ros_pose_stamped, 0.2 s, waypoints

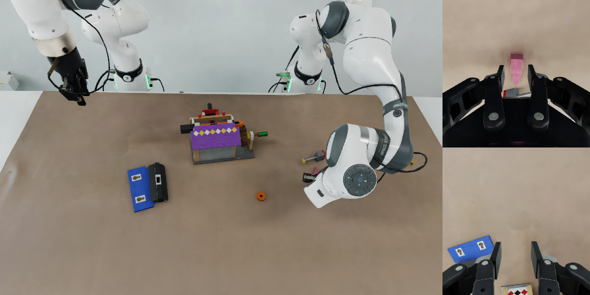R 440 -412 255, 0 0 -100, -100 2 0, 39. L 591 323 31, -50 10 -86, -19 -98 -1, 36. Camera 1073 -34 853, -60 3 -80, 2 100 3
right_pose: {position: {x: 0.4404, y: -0.4124, z: 0.2546}, orientation: {x: -0.699, y: 0.715, z: -0.002, w: 0.002}}
right_gripper: {position: 0.0386}
left_pose: {position: {x: 0.5908, y: 0.3230, z: 0.0314}, orientation: {x: -0.961, y: 0.091, z: 0.261, w: 0.029}}
left_gripper: {position: 0.0360}

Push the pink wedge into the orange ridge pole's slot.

right_pose: {position: {x: 0.4402, y: -0.4126, z: 0.2545}, orientation: {x: -0.699, y: 0.715, z: -0.001, w: 0.001}}
right_gripper: {position: 0.0380}
left_pose: {position: {x: 0.5908, y: 0.3230, z: 0.0310}, orientation: {x: -0.961, y: 0.091, z: 0.261, w: 0.029}}
left_gripper: {position: 0.0357}
